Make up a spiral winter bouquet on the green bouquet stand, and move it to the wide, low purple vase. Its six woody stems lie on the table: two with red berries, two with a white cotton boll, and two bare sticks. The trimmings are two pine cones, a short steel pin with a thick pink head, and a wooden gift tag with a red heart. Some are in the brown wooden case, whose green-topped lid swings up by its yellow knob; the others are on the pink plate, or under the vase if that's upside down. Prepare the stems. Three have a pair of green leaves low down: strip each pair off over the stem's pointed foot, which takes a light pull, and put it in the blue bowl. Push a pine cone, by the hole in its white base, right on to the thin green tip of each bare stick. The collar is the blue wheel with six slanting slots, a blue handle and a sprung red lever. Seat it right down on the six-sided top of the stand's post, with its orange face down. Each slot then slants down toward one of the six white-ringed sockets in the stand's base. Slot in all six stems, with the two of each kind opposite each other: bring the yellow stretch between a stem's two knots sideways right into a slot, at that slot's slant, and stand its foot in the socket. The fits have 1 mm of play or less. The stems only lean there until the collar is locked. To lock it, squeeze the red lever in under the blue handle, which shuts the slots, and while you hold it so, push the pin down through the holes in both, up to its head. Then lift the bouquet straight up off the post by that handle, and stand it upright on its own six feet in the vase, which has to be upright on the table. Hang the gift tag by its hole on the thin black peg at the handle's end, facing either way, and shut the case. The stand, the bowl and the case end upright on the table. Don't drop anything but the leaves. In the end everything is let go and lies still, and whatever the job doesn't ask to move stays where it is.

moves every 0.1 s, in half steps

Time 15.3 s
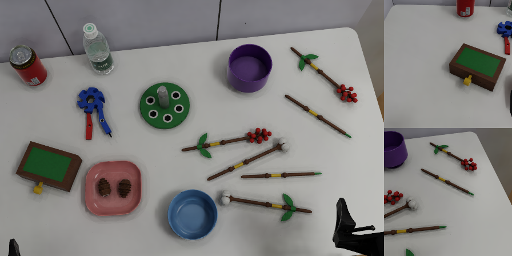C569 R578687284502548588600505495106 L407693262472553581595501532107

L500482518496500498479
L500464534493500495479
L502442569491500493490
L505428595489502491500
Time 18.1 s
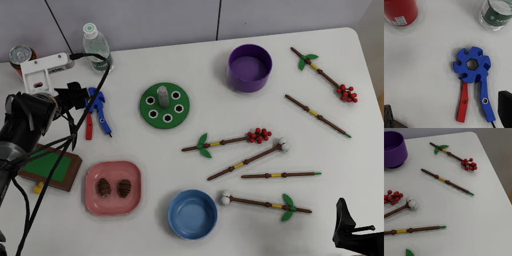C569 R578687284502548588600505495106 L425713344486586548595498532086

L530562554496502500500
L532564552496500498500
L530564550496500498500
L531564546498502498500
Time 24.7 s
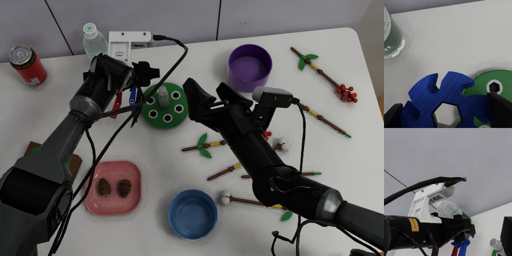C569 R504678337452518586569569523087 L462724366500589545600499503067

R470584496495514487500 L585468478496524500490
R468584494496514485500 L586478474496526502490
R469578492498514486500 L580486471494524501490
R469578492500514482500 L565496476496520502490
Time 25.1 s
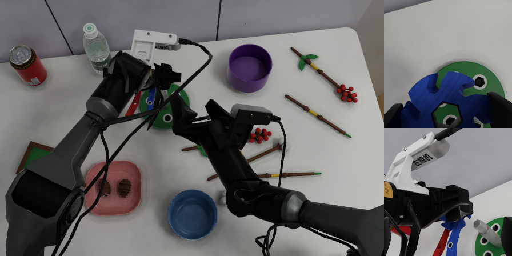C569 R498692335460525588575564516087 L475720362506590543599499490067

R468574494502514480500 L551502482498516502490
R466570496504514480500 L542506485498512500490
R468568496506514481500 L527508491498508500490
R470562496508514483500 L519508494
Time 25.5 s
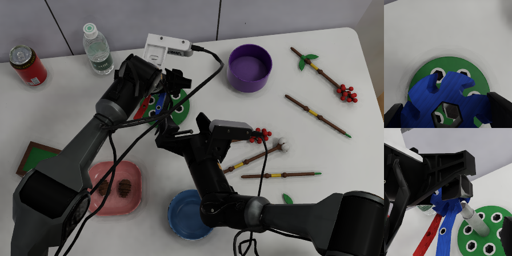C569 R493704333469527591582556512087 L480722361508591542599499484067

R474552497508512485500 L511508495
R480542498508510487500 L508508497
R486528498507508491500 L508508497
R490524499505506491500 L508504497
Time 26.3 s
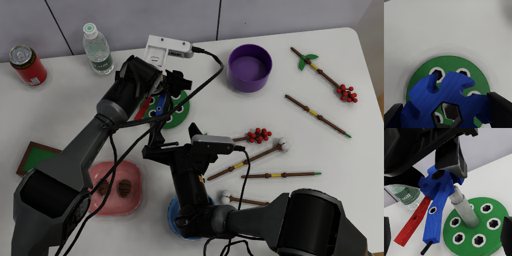C569 R488715332477526594588547508087 L480723361508591541599499484067

R492516497505504493500 L508502497
R492516497505504493500 L506500497
R496512500503502494500 L504500498
R498506500
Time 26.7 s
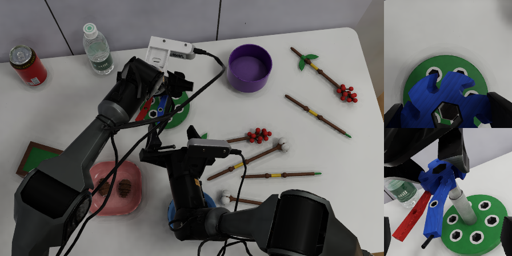C569 R488717332479525594589545508087 L481723360508591541599499483067

hold
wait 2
L502498500502500500490
L502500500
hold
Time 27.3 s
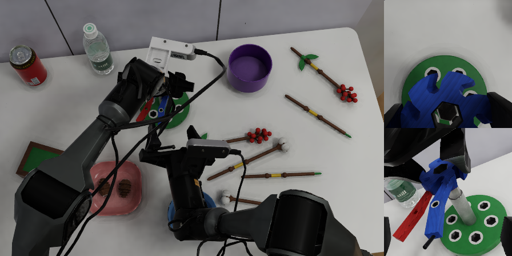C569 R487717332479525595589544508087 L481723360508591542598499483067

L500500500
L500500500502498502490
hold
hold
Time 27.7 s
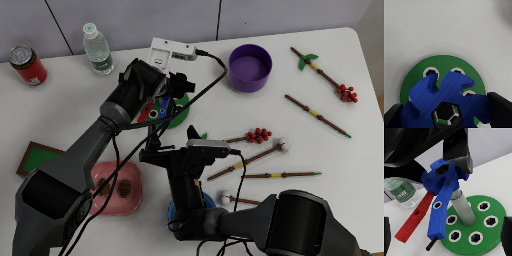C569 R487717332479525595589544508087 L482723360508590542598499483067

hold
L496500500
hold
hold
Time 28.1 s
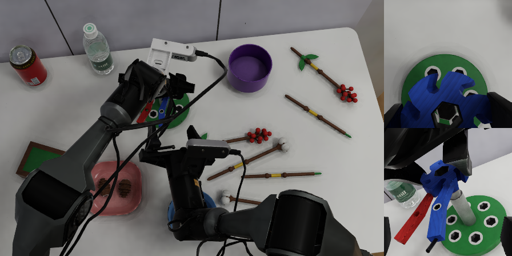C569 R487717332479525595589544508087 L481724360507590542599500483067

hold
L500496502
hold
L500500500
L500504502
L500510502
L498514502
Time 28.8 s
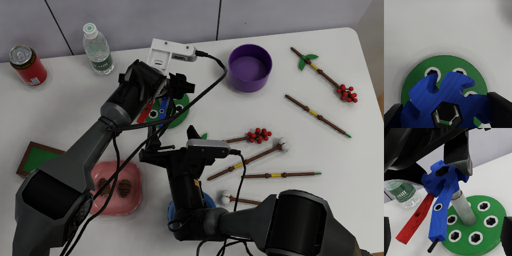C569 R487717332479525595589544508087 L481724360508590543599500483067

L496518502
L496520502
L496522502
L496524502
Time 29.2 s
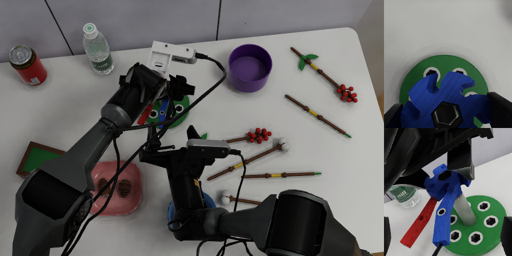C569 R487717332479525595589544508087 L482726360508590543598500483067

L496522502
L496524502
L496526502
L496526502
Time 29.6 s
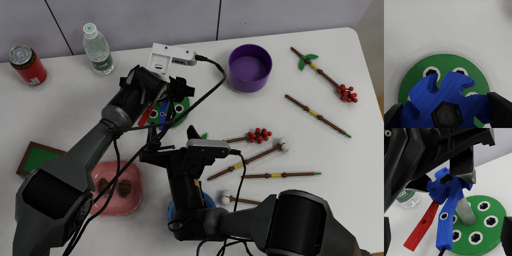C569 R487717332479525595589544508087 L482728360508590543599500483067

L496526502
L496526502
L496522502
L496518502
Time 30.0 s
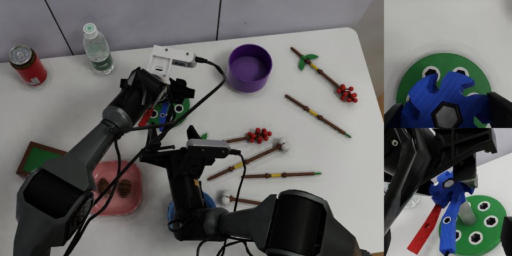C569 R487717332479525595589544508087 L482730360508590543599500483067

L496514502
L496514502
L496512502498500500520
L496506502500500500520
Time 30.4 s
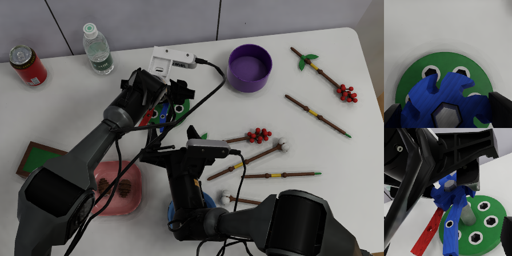C569 R487717332479525595589544508087 L481731360508590543599500483077

L496502502500500500516
L496502500
hold
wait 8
L501490492
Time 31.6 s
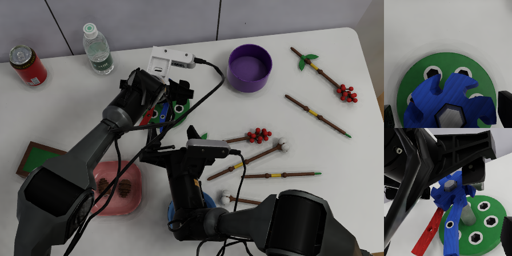C569 R487717332479525595589544508087 L481732360508590543599500483086

L500478486
L498462480
L501448474
L503450476
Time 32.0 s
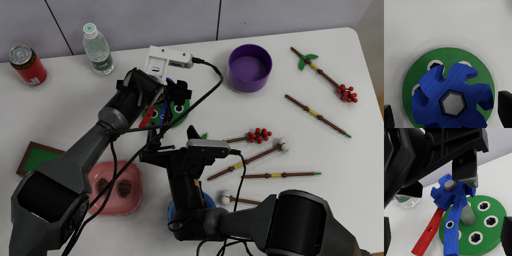C569 R487717332479525595589544508087 L480727358507590543599500483086

L505456476498502500500
L506474483
L505484489
L509488493
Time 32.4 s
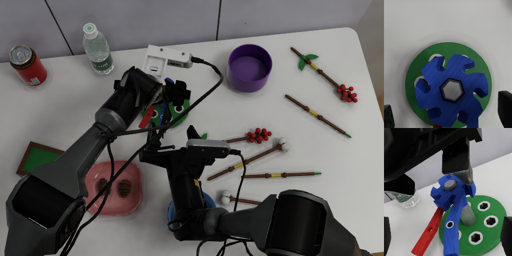C569 R487717332479525595589544508087 L479724356507591542599500484086

L511486495
L511486495
L511486495
L508488497
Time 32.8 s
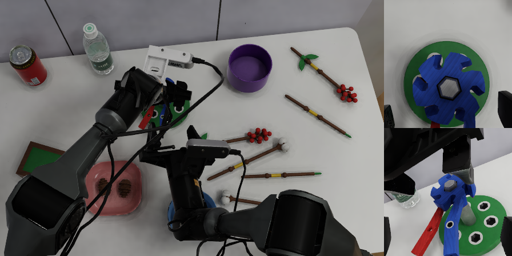C569 R487717332479525595589544508087 L480723355507591541599500483086

L506492501
L502494502
L502496500
hold
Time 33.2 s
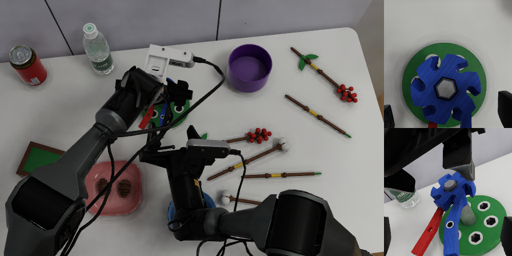C569 R487717332479525595589544508087 L480723355508591542599500483086

hold
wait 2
R522496499503498504460
R545490495507494509460
R570486500506494521460
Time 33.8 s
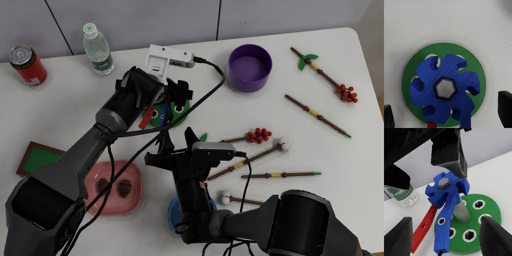C569 R491718331477524594589545510046 L480723355508591542599500483086

R582476508502494532478
R557476511501498528491
R546480524494504530500
R542482537490510533500
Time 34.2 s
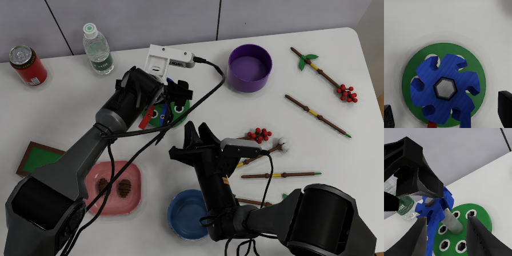C569 R501715333475521595580559508031 L480722355508590542599500483086

R542482551485516539500
R541484559483518540500
R535482563481520542500
R530478566483520542500
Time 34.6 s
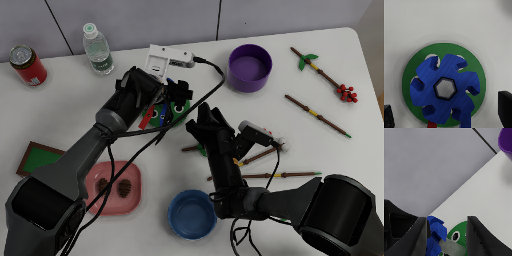C569 R508714343482525595566575493031 L480722355508590542599500483086

R528474570483520542500
R528474572483520542500
R527474574483518544500
R527474574482516546500
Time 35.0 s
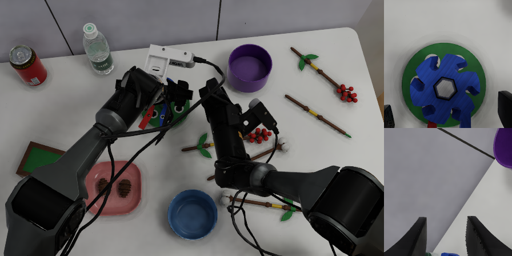C569 R513711355487530595545587479031 L480722355508590542599500483086

R525474576482512546500
R521474577482508546500
R512480572479500542500
R504488567477492538500
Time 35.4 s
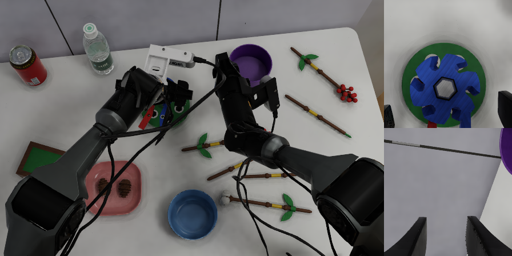C569 R516708368485537592520592467031 L480722355508590542599500483086

R497512546470484529500
R495534526465478520500
R502560502458476511500 L519494492503506494460
R510572485455478505500 L540488483506512487460
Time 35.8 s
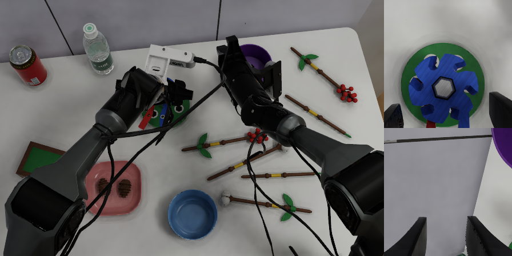C569 R516713373471550581513586451031 L481722355509590542598499482062

R526560481458486501500 L562484467507516479472
R541544481462492501500 L575482459507518473491
R544530485468498502500 L571484458507518473500
R554514490471504505500 L570484454508516471500
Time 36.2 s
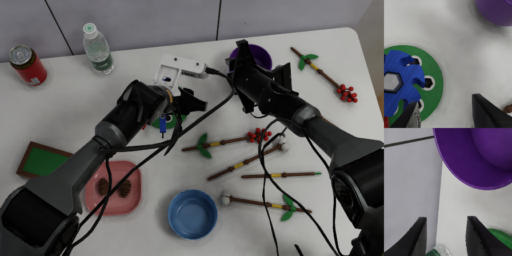C569 R522722370467566568514574434031 L493718348525586544595486472043

R561502495473510507500 L568486452508514471500
R569494498473514507500 L569486448508512471500
R572488501475518507500 L565492441508510471500
R576484501477520509500 L560496437508508469500
